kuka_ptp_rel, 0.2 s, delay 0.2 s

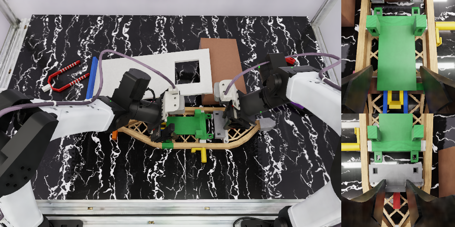R joints 5 100 62 -48 -45 -83, 299 -183 61, 0 70 -71, 100 0 0, 31. L joints -36 113 58 11 44 34, 299 -35 35, 1 -87 -50, -100 0 -1, 74. Camera -10 -11 724, 45 -1 -89, 0 -100 1

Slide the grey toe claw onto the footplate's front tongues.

R: GRIP(17.5)
L: PTP_REL {A1 0.13, A2 0.25, A3 0.42, A4 -0.55, A5 0.42, A6 0.26}
L: GRIP(44.3)
